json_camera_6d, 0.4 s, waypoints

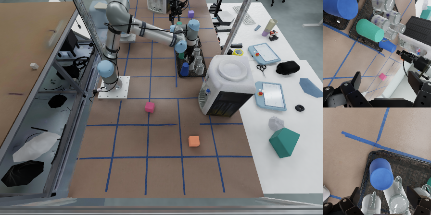R 218 -395 1182, 2 48 88, -30 -83 46, 87. L 129 -756 1245, 13 98 16, 54 6 -84, 87. Camera 1004, -2 -48 -88
{"right": {"position": [0.218, -0.395, 1.182], "rotation": [-0.954, 0.272, -0.129, -0.301, -0.834, 0.463], "gripper": 0.087}, "left": {"position": [0.129, -0.756, 1.245], "rotation": [0.833, -0.194, 0.517, 0.537, 0.064, -0.841], "gripper": 0.087}}

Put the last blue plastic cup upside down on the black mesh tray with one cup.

{"done": true}
